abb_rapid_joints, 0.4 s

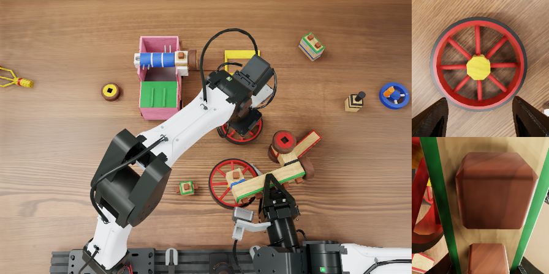R joints 90 41 4 1 78 -53, 167 -112 155, 98 15 -12, 13 -1 99, 31. L joints -43 121 97 -52 1 3, 341 -61 92, 17 -18 -97, -71 -71 0, 53. Camera 20 23 905, 32 0 -95, -2 -100 -1
T_ROB_R: MoveAbsJ [89.9,40.6,3.9,1.3,77.9,-53.0], vmax, fine, tool0;
T_ROB_R: g_MoveTo 31.3;
T_ROB_L: MoveAbsJ [-42.8,120.6,96.9,-52.3,0.9,2.7], vmax, fine, tool0;
T_ROB_L: g_MoveTo 52.5;

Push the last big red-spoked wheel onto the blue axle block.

T_ROB_R: MoveAbsJ [90.0,40.6,3.9,1.3,78.2,-52.7], vmax, fine, tool0;
T_ROB_R: g_MoveTo 0.0;
T_ROB_L: MoveAbsJ [-42.9,121.2,95.4,-49.7,0.5,2.3], vmax, fine, tool0;
T_ROB_L: g_MoveTo 51.9;
